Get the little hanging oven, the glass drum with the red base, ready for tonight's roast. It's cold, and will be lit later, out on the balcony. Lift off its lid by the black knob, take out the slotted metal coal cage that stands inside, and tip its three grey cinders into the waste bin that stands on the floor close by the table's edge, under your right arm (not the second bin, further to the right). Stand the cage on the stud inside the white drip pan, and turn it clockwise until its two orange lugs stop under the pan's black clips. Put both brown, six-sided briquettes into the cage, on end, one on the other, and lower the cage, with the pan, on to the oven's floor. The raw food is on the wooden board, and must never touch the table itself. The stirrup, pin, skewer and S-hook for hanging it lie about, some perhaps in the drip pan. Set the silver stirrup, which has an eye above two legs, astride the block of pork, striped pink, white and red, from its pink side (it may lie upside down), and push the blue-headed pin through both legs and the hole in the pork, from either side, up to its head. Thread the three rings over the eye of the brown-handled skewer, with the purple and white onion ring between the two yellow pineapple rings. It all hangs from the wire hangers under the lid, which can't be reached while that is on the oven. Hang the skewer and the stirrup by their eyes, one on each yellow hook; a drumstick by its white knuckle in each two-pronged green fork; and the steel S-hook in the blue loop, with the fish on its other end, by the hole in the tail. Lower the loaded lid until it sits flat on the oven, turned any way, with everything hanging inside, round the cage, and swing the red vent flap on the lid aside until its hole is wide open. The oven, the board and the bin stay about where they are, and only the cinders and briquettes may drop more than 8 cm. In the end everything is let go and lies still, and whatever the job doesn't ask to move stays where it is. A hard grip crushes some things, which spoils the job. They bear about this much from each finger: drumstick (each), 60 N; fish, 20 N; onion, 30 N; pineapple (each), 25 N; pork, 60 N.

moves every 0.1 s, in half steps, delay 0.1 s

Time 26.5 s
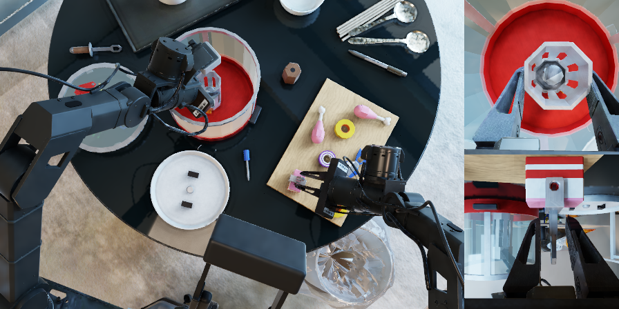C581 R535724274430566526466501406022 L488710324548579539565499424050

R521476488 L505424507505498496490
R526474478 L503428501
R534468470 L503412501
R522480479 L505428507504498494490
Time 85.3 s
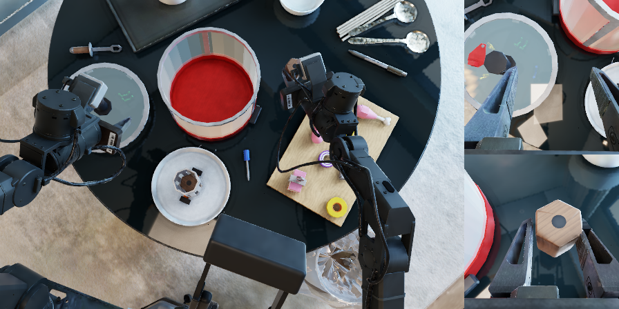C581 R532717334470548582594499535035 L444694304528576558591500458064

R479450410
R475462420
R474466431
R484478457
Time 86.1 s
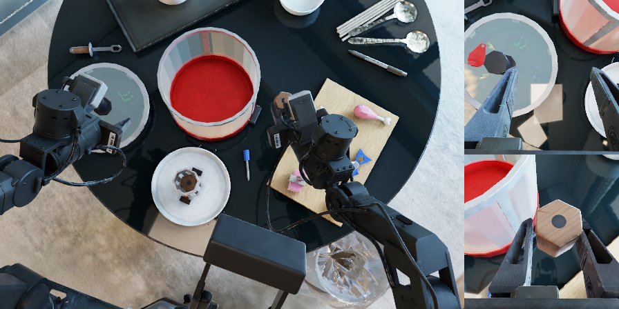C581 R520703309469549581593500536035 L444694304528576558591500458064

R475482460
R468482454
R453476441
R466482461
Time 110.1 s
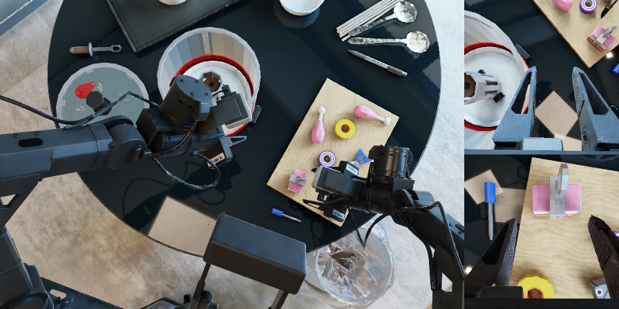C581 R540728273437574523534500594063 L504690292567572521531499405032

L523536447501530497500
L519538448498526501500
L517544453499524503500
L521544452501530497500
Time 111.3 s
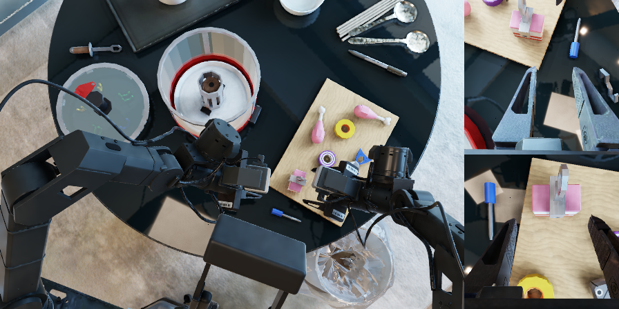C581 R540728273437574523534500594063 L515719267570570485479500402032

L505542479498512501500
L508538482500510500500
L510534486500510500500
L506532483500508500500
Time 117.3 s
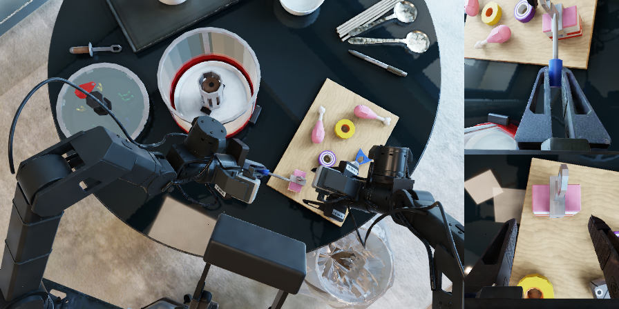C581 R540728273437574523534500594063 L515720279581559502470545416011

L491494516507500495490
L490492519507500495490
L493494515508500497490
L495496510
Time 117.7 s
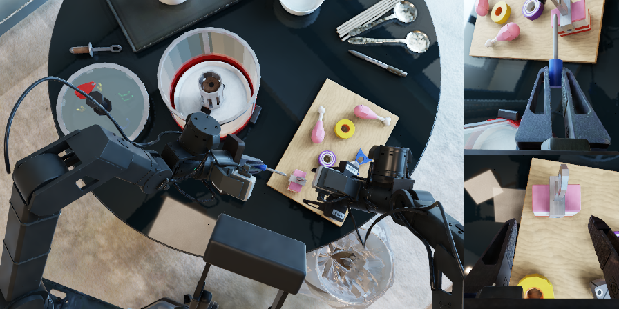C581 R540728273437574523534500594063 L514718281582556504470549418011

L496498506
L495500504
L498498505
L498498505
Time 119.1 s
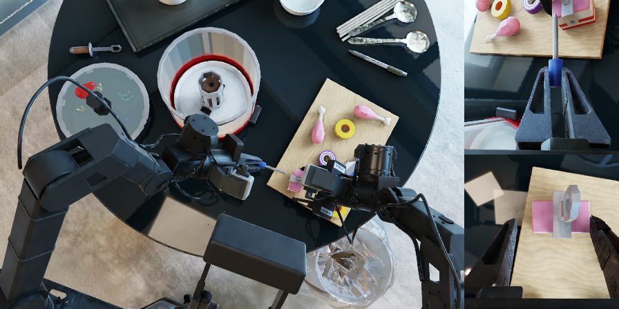C581 R535733275436573523533500594063 L514724283584555506472551419011

R491516503 L500530496497500499490
R492514503 L503526497
R491514503 L501530497
R493512505 L500526496
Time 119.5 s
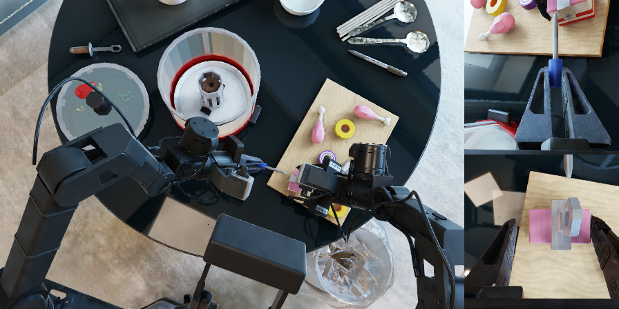C581 R533735275436573522533500594063 L515728282584554506473551419011

R497508503 L500518496
R499506503500500500460 L505514496
R501504502500500500460 L509514495
R501502502500500500471 L512516491
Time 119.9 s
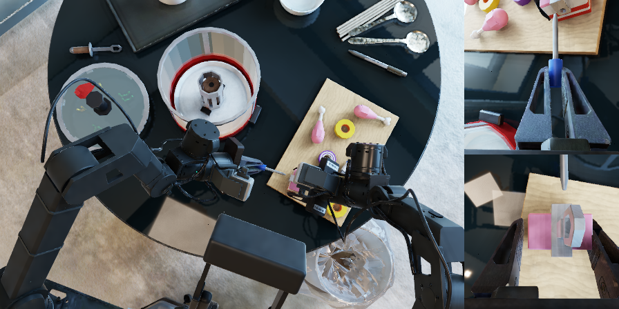C581 R532736276436573522533500594046 L515731282584554506472551418011

R500502500500500500476 L508512493
R500502500500500500475 L506506493
R502502499500500500475 L505502496
L505502496
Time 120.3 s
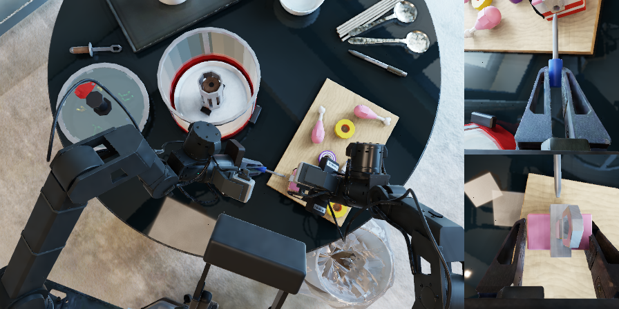C581 R532736276436573522533500594046 L515733281584555505472551418011

L504502494
L504502494
L503502497
hold
hold
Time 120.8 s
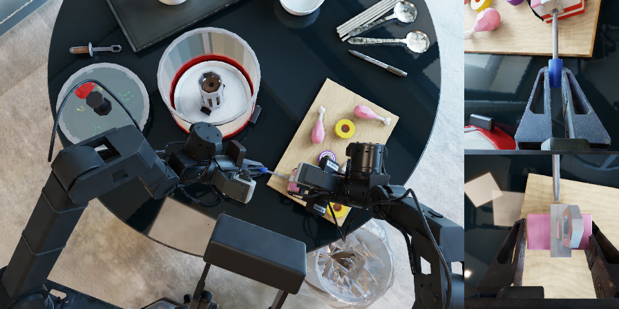C581 R532736276436573522533500594046 L516733281584554505472550418011

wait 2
L502502499499502498490
L506504500
L508504499
L510502498
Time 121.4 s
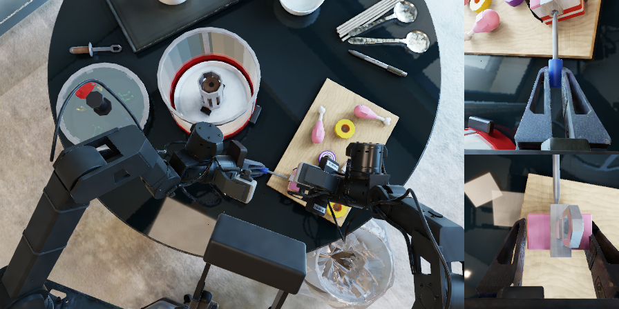C581 R532736276436573523533500594046 L517733281584554505472550418011

L511498496
L511500494
L512500493
L514500493
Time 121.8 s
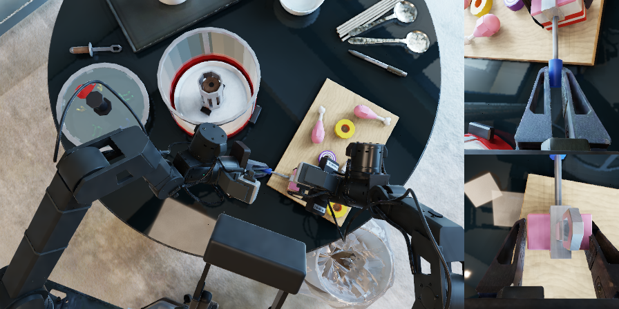C581 R532736276436573523533500594046 L519733280584554505472550418011

L513500495
L508500497
hold
hold
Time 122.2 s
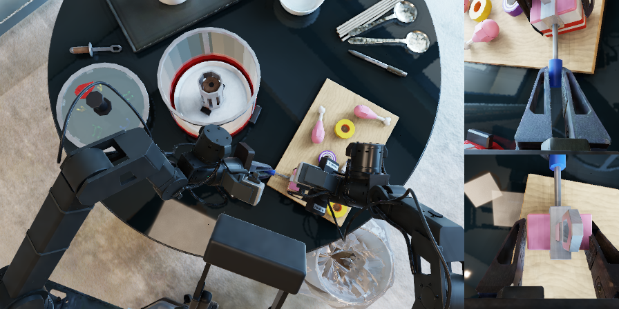C581 R532736276436573523533500594046 L520733280584554504472550418011

hold
L508498497
L517498494
L522500490
L522500490
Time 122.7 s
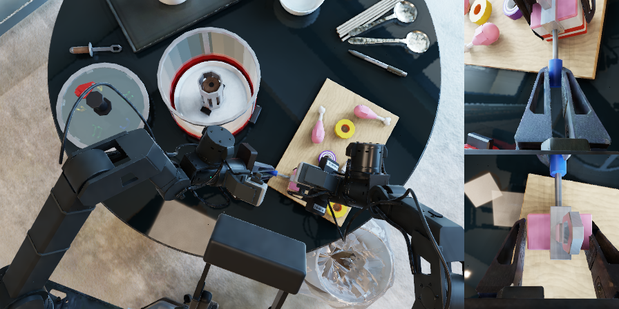C581 R532736276436573523533500594046 L523733279584554505472550418011

L520500490
L519498493
L515500494
L511500496
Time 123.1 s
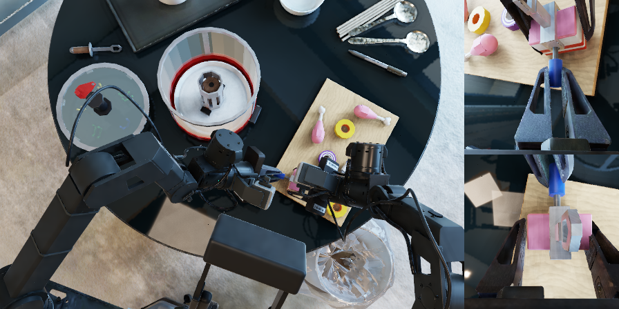C581 R532736276436573523533500594046 L526733278584554504472550418011

L511500496
L511498496
L511498496
L508498497
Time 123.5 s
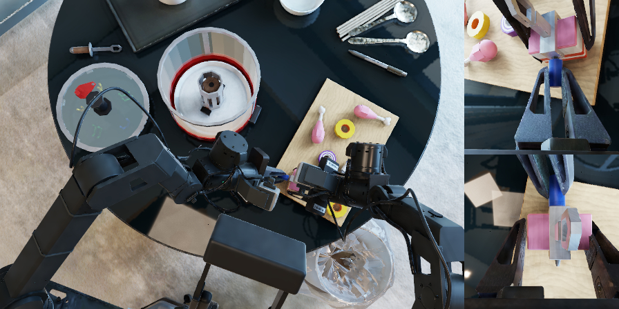C581 R532736276436573523533500594046 L528733277584554504472550418011

L504500499
hold
hold
hold
R500500500500500500514 L501500497500500500514
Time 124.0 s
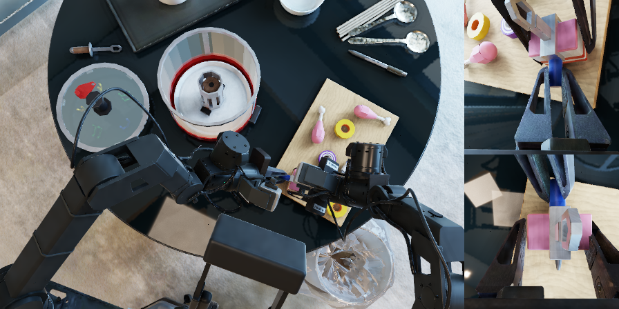C581 R532736276436573523533500594047 L528733277584554505472550418012

R500500500500500500514 L502500499500500500512
R498500501500500500512 L501500497500500500510
R501496502
R501496502
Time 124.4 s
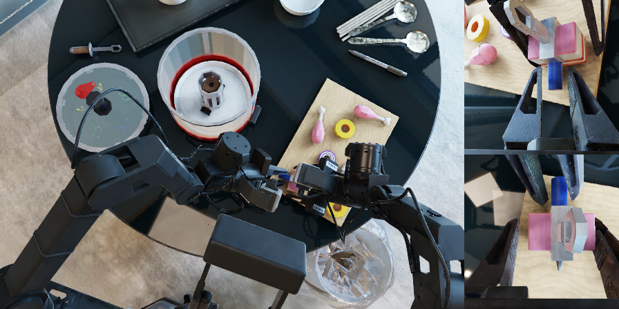C581 R532737276436573522533500594059 L529733276584554504472550418023

hold
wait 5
L471482502
L444464504
L426458502501498502500
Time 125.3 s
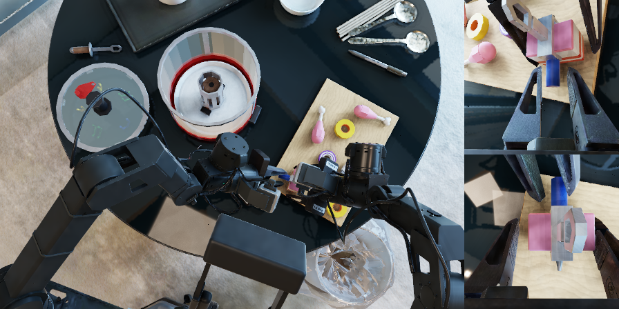C581 R532737276436573522533500594059 L523730276584555504472549418023

L427458506501494504500
L435470496500496504500
L432474495498496507505
L428476497499494509505
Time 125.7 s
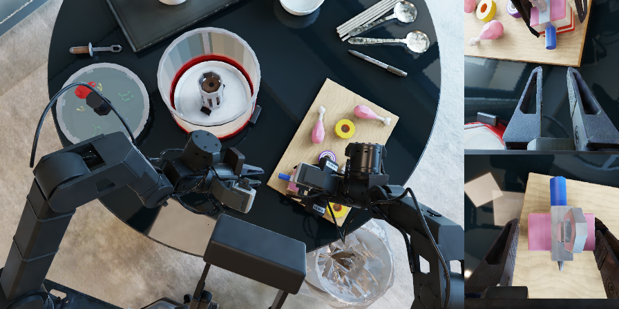C581 R532737276436573522533500594059 L512725276582557506473549417025

L425472498499492509500
L446482499500496506500
L445484497498496505500
L437480496498494507500
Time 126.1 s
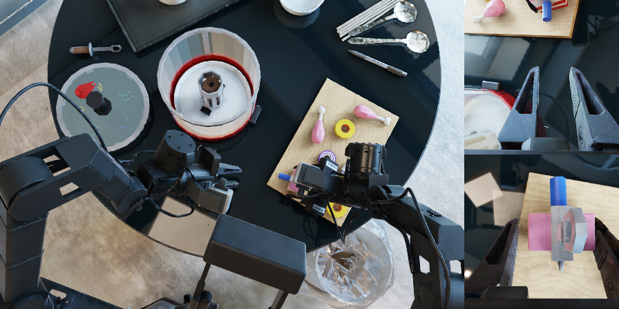C581 R532737276436573522533500594059 L501720276580560509474547416027

L423478492497494510500
L450478497500496504500
L447482500500494506505
L437482502499494509505
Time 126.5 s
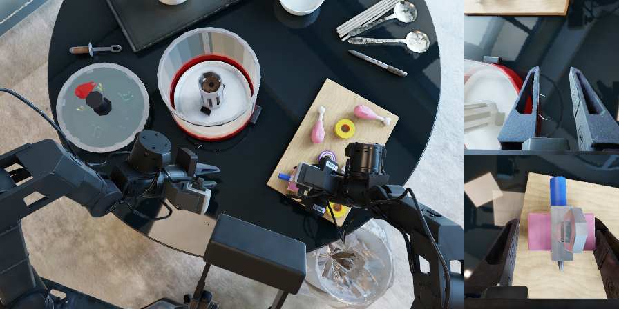C581 R532737276436573522533500594059 L490717275576563512475545414029

L422480501498492511500
L449480506501494504500
L447484507500496506500
L435486509499494509500
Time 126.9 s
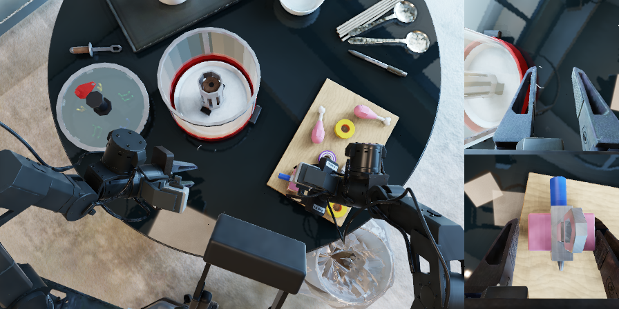C581 R532737276436573522533500594059 L476714276571569514477542412032

L424482513498490511500
L448484511500494506500
L449488512501494508500
L439486518500492511500
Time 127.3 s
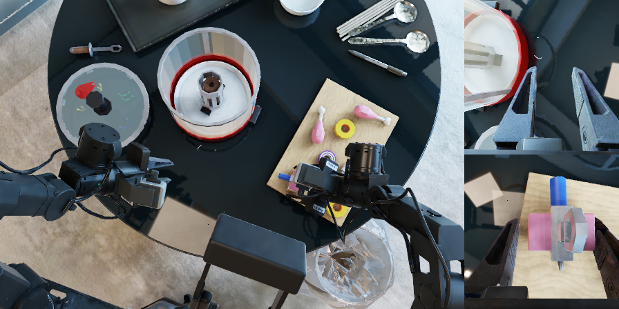C581 R532737276436573522533500594059 L464711277566573516478539411032

L425484523499488513500
L450484521502490506500
L451488524501492508500
L439492527500492511500
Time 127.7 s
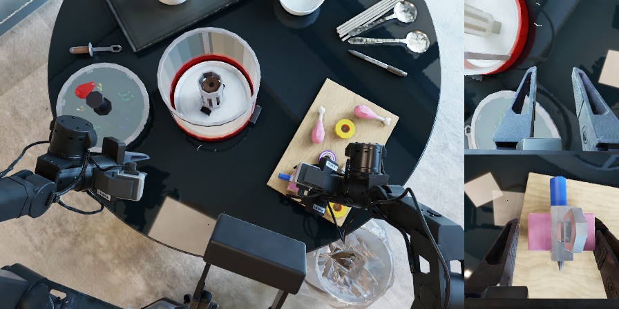C581 R532737276436573522533500594059 L453710281560578518480537409032

L428488535500486513500
L451490524501490508500
L453494528500490511500
L445496535498490511500
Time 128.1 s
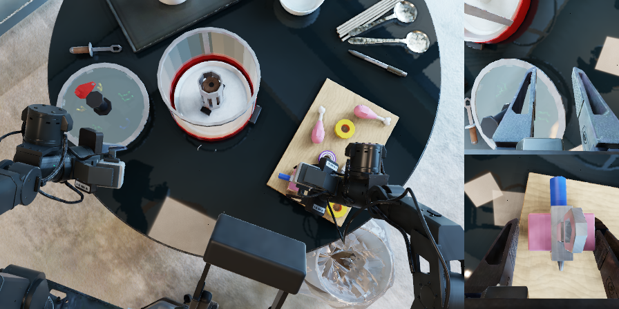C581 R532737276436573522533500594059 L444708285554581521483535408032

L434496546499488513500
L454500532499490509500
L457504535498490511500
L451504541497490514500
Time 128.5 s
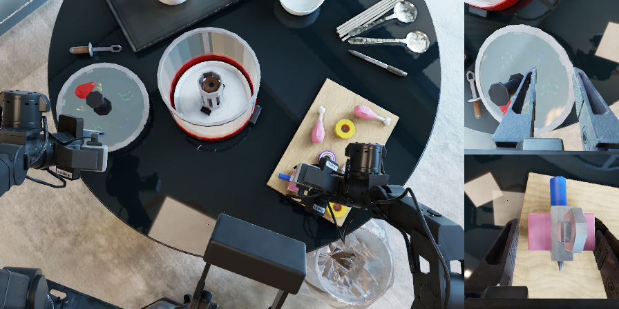C581 R532737276436573522533500594059 L434708292547585524487534407032

L442506556497488516500
L457504539499490509500
L462508542499490509500
L459510551498490511500
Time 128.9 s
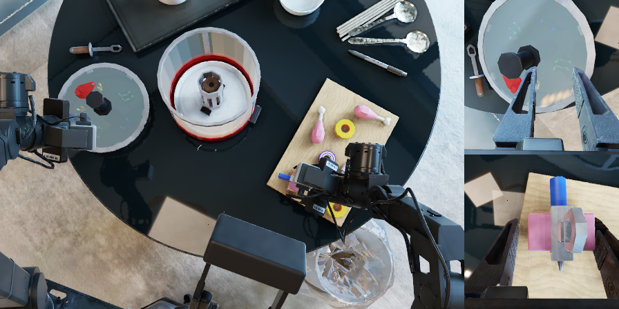C581 R532737276436573522533500594059 L426709300538589526491531405032

L453514564497488516500
L469510543499492509500
L476512545499494509500
L474518557498490511500
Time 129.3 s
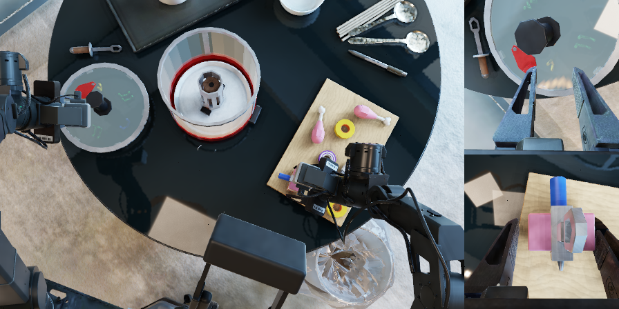C581 R532737276436573522533500594059 L419712309529592526494529405032

L471522572499490513500
L483516547498494507500
L491516546498494507500
L491522557497492510500
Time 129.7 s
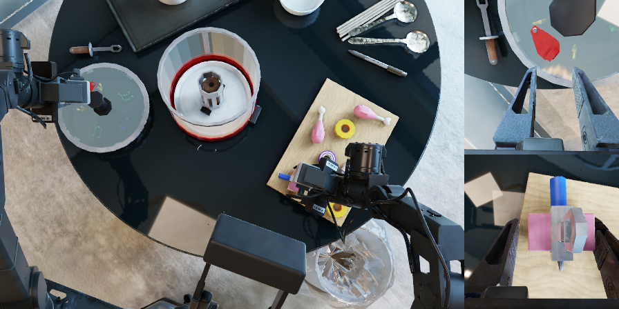C581 R532737276436573522533500594059 L414715320520594527499527404032

L491524574500492511500
L494522547498496505500
L500522547498496505500
L502528557498494507500
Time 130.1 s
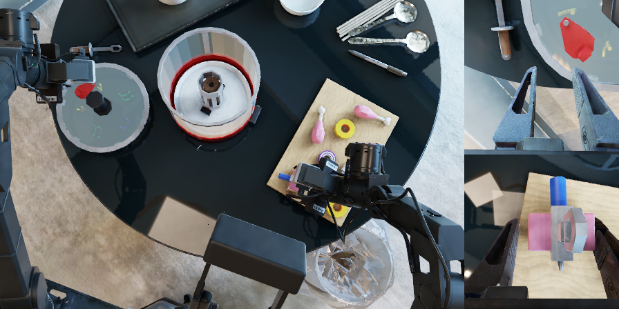C581 R532737276436573522533500594059 L412720330513596526503526403032

L507528572501494508500
L505526547498496507500
L506520538500498504500
L504516535500498504500
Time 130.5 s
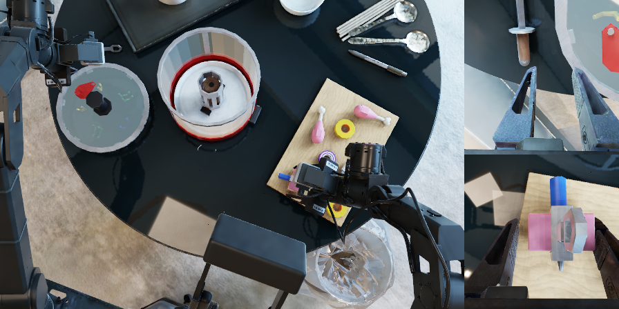C581 R532737276436573522533500594059 L412725341507596526505526403032

L505512537500498504500
L504514528
L502512523499498503500
L502508518
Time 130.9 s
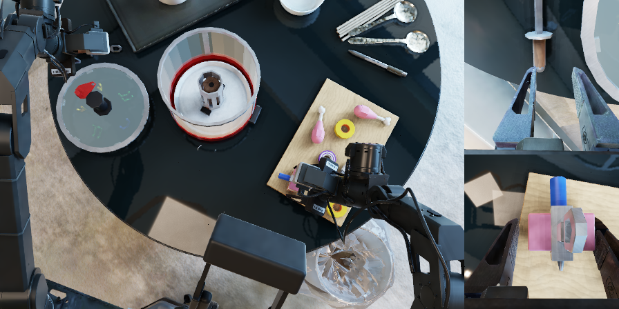C581 R532737276436573522533500594059 L412727347504596526506526404032

L504506518501498502500
L504508516
L503510514
L502510512498498501500
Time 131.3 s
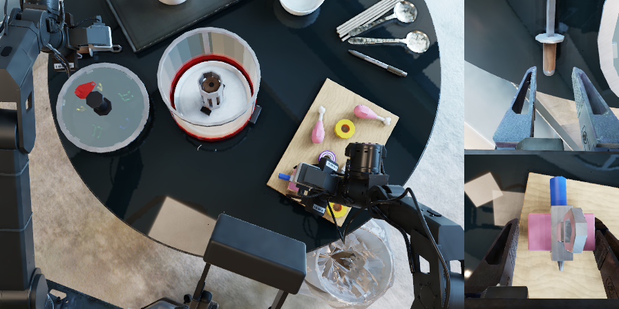C581 R532737276436573522533500594059 L413728350503596527507527404032

L503506508
L503502503
hold
hold
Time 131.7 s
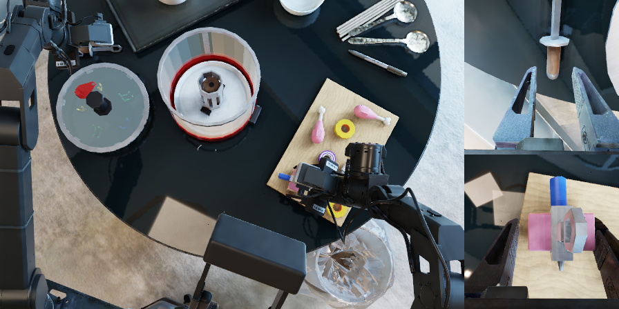C581 R532737276436573522533500594059 L413729351502596526507526404032

hold
L489518504
L479530508500502500500
L475540507
L478528504
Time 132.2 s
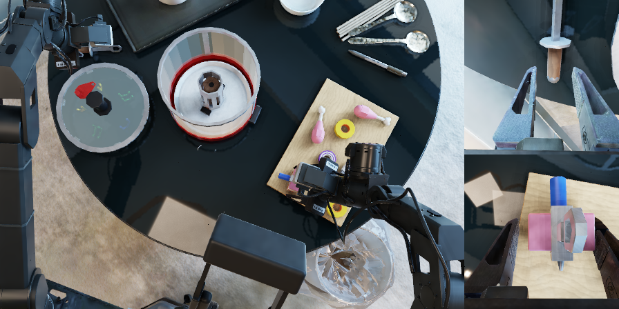C581 R532737276436573522533500594059 L411733352502596526507526404032

L484520504
L487518505502502499500
L487518505
L489514500
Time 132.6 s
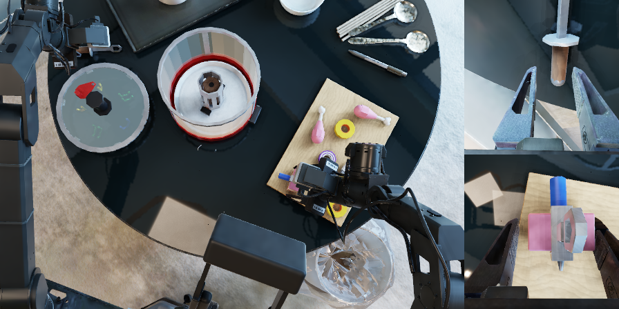C581 R532737276436573522533500594059 L409736353503596527506527404032

L491514499
L491512503
L489516504
L489516504
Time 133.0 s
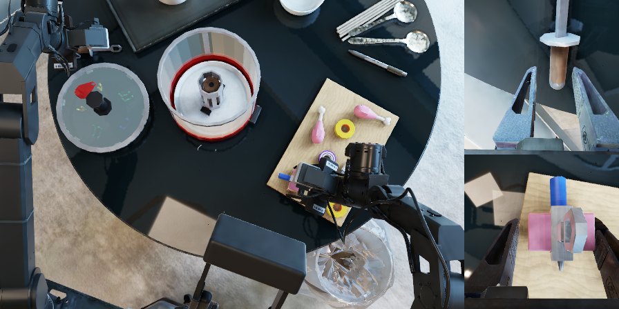C581 R532737276436573522533500594059 L408739353503596526507526404032

L492508503500502500468
L495500504500502500468
L495498504502500499482
L496498501502500499486
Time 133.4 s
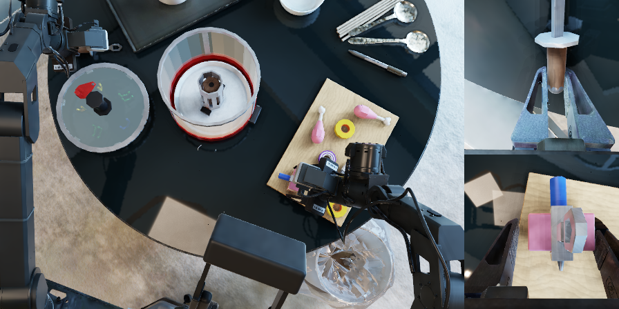C581 R532737276436573522533500594059 L407740354503596526506526404015

L496500500500500500486
L496500500500500500486
hold
hold
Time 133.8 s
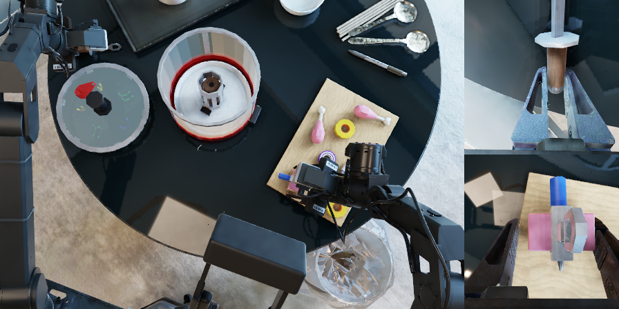C581 R532737276436573522533500594059 L407740354503596527506527404015

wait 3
R514470497 L500470500
R527440492 L502440499
R540422492502504499500 L512416491501500497490
R541424491504508500500 L523398494506504493490
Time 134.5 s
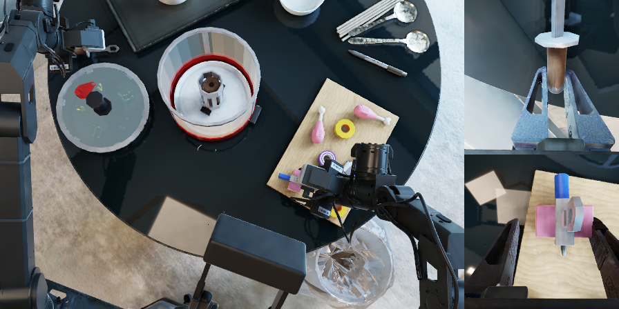C581 R536729274436574522533500594059 L407733352503597525507524403015

R545462477502516499500 L535410481502506489490
R549496465497522499500 L536428472500504487490
R551514458495526498500 L539438468498504488490
R531512469495516498500 L528460477500502494490
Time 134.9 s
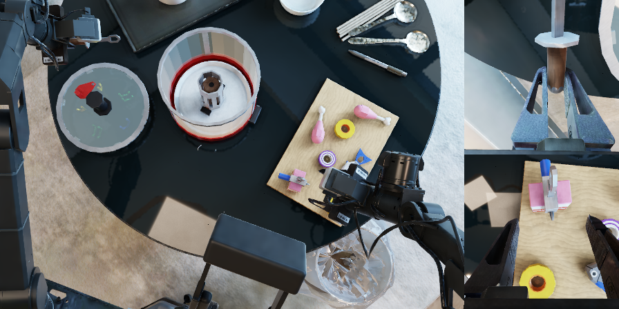C581 R545725270440574531546500589059 L414718348512596526505525403015

R532508471499516498500 L528460477499502492490
R543508471499522498500 L538454471498504488490
R555514458497528497500 L543440465500504487490
R534510470497516499500 L531454480502504493490
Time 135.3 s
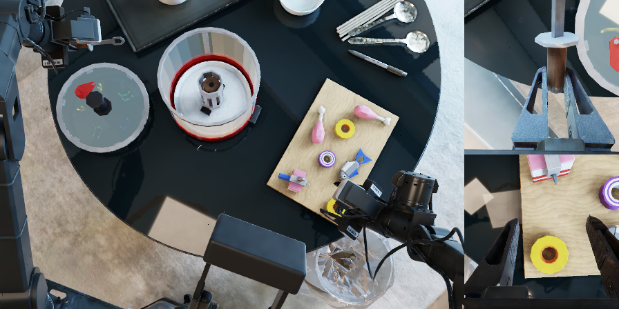C581 R554727263447576539559500581059 L420708343519595526504525403015

R532508471497516499500 L531460476501504491490
R540508470499522498500 L541460468499504485490
R551512460499526496500 L548456457496504484490
R531510469497516499500 L535462472498504490490
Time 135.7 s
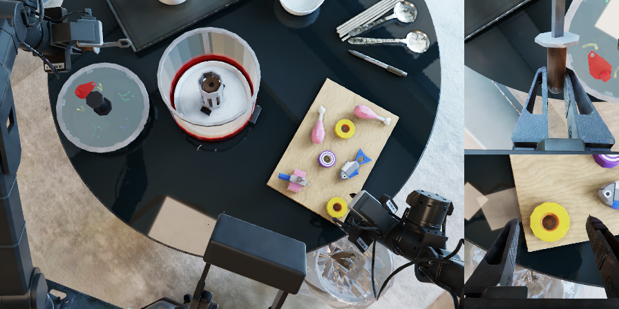C581 R560729259453576545568499573059 L426702338527593524504523403015

R512504485 L536466472500504489490
L544466464499504485490
R499496503 L555462454498506482490
L536470470500504489490
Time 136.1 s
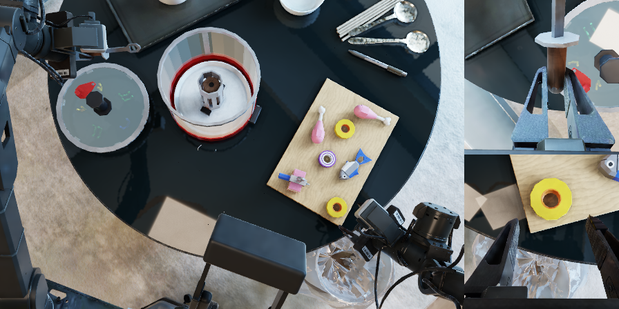C581 R562730257455577545570500571059 L434695332536590523504523403015

L537476467500504489490
L547476461499506485490
L560474448497508480490
L539476468501504487490
